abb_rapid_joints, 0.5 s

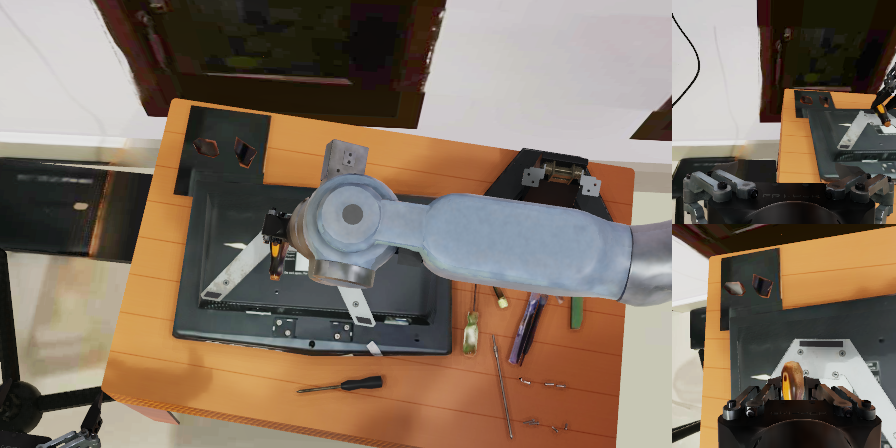R joints 4 64 -55 99 145 2 68, 457 64 104, 25 27 -93, -24 -91 -33, 25. L joints 112 -78 -72 -136 -19 34 40, 292 327 188, 78 -22 -59, -25 -97 4, 103. Camera 153 29 1135, 29 -3 -96, -12 -99 0
T_ROB_R: MoveAbsJ [4.0,64.5,-55.2,99.3,145.4,2.1,68.0], vmax, fine, tool0;
T_ROB_R: g_MoveTo 24.8;
T_ROB_L: MoveAbsJ [111.7,-78.5,-72.1,-135.9,-18.8,34.2,40.0], vmax, fine, tool0;
T_ROB_L: g_MoveTo 103.4;

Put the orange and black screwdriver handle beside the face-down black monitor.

T_ROB_R: MoveAbsJ [2.3,74.0,-55.3,90.7,143.1,3.6,63.5], vmax, fine, tool0;
T_ROB_R: g_MoveTo 18.5;
